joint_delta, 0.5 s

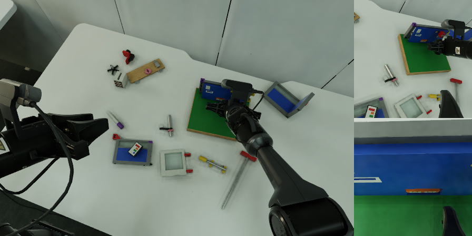R joints 27 140 -104 -32 26 47, 540 -64 48, 58 9 -81, 11 -99 -2, 27. L joints -15 51 -49 -19 38 -10, 264 188 361, 72 -41 -56, -15 -88 45, 37. Camera 164 -1 733, 38 13 -92, 31 -95 0

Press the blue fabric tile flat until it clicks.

R484534430527542458499 L500500500500500500501
